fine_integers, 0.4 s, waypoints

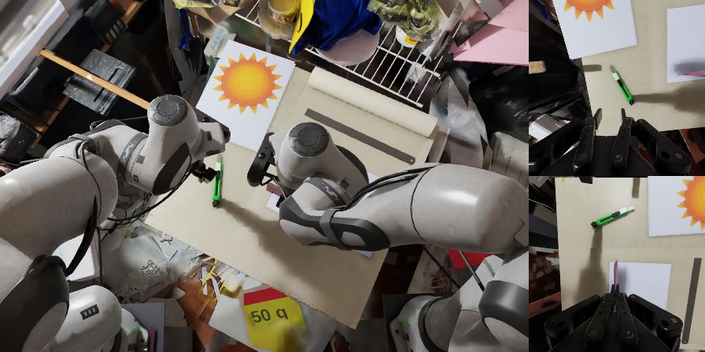R 319 -56 126, 2 5 -100, 90 -44 0, 3. L 380 174 120, 0 0 -100, -57 -82 0, 43. Camera 3 14 1207, 32 -1 -95, -3 -100 0
31945,-5622,12630,-26393,-16467,-694,305,37986,17436,12037,-29913,9457,29,4250

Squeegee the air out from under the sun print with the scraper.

37118,-8190,10221,-24032,-14446,2554,4,37824,17189,12044,-29919,9504,-94,4130
